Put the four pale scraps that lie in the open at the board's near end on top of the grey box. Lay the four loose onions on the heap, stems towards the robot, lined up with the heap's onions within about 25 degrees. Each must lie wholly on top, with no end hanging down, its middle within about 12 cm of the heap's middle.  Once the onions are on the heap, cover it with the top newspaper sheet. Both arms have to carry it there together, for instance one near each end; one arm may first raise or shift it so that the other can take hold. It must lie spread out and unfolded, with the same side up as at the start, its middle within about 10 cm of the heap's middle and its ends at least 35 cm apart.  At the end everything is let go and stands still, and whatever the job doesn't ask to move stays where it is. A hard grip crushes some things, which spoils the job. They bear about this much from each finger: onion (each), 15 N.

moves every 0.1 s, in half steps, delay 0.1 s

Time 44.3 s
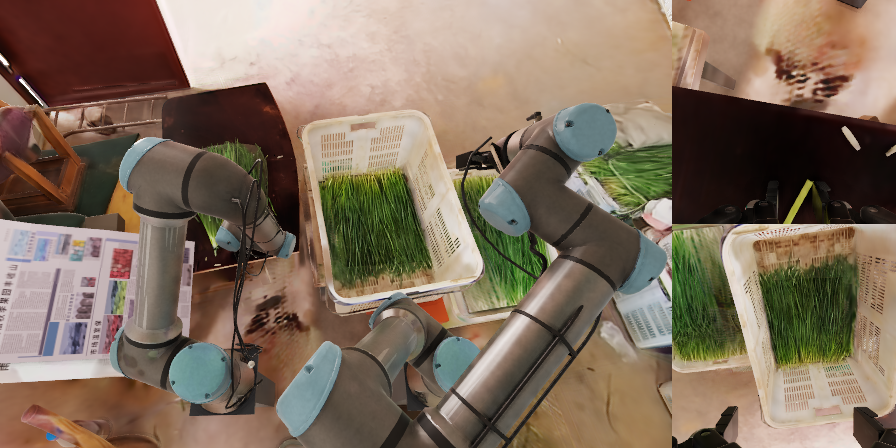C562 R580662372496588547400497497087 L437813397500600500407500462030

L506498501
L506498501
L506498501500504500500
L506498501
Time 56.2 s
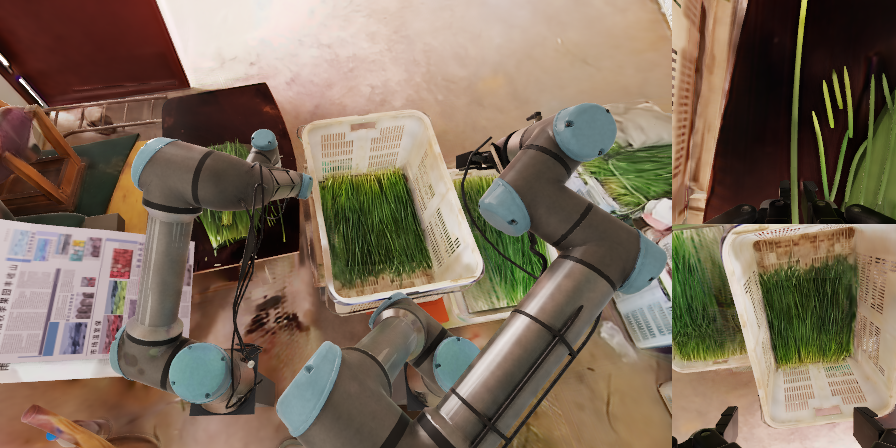C562 R580662372496588547400497497087 L449803441500600500403500475013

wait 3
L500512500
L498524500
L496542499502498500500
L494556500
L496554501
L496550499
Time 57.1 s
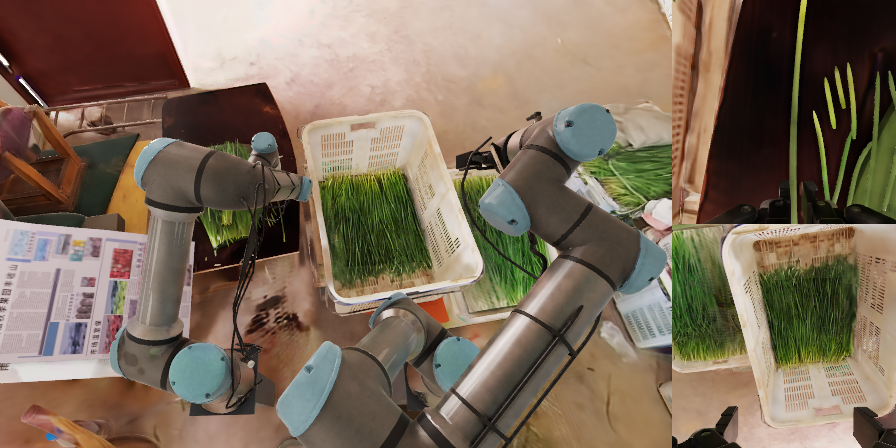C562 R580662372496588547400497497087 L448808441500600500403500474013

L498536500
L500524502
L500514502500498500493
L500506502500500500493
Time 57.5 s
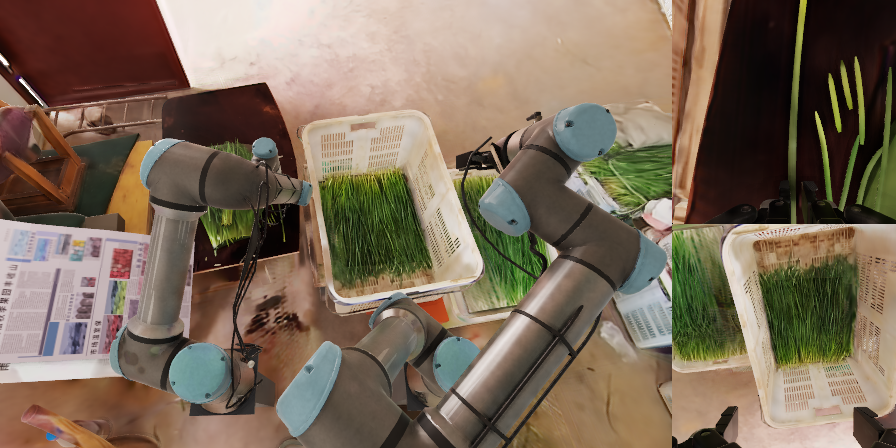C562 R580662372496588547400497497087 L448812441500600500403500474013

L500492502500500500493
L500480500
L500448500
L500416500
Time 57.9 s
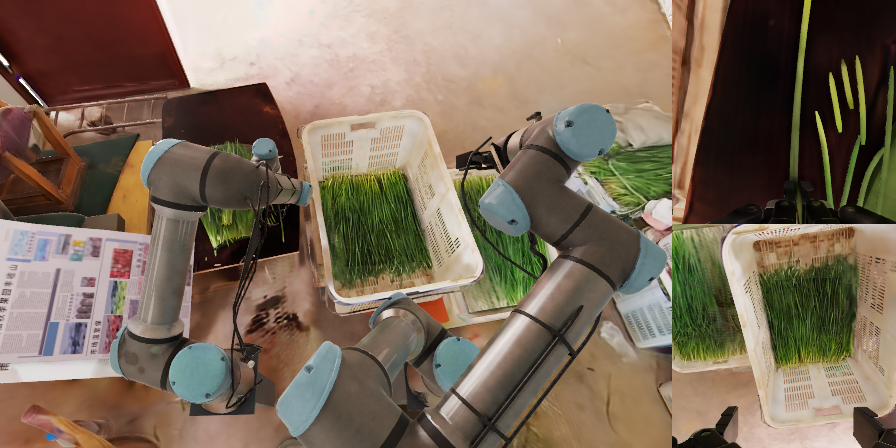C562 R580662372496588547400497497087 L448811441500600500403500474006

L486396497
L475384494
L469400490
L468420490
